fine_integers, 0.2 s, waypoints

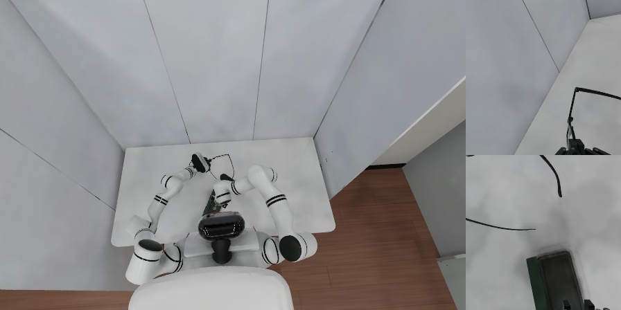R 305 23 94, 21 10 -97, -57 -80 -20, 21. L 518 61 174, 62 -45 -64, -78 -45 -44, 1. Camera -107 -34 1363, 48 -3 -88, -7 -100 -1
30529,2325,9369,-28230,9208,-2489,2146,51786,6141,17392,23152,-16356,13288,139

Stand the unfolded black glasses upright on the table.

26632,3479,5799,-30827,6545,-2791,2248,52576,6136,15014,23979,-13239,12375,0
